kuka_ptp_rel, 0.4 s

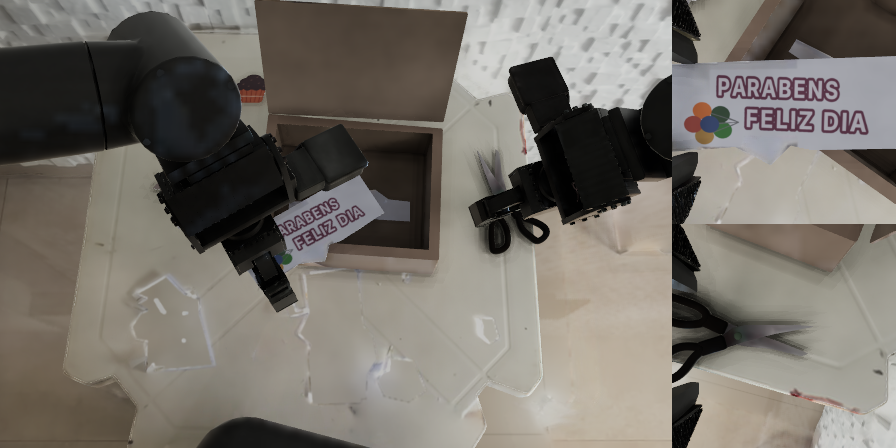R joints -86 -55 96 -97 -134 55 -49, 439 -231 38, 16 5 -99, 29 -96 0, 72. L joints -113 28 -114 -105 136 68 32, 346 94 114, -1 0 -100, -86 -51 0, 70. Camera 153 -4 843, 31 1 -95, 0 -100 -1

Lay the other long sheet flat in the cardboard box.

R: GRIP(72.4)
L: PTP_REL {A1 1.06, A2 -1.20, A3 1.85, A4 2.66, A5 -4.36, A6 2.81, A7 -4.05}
L: GRIP(63.2)
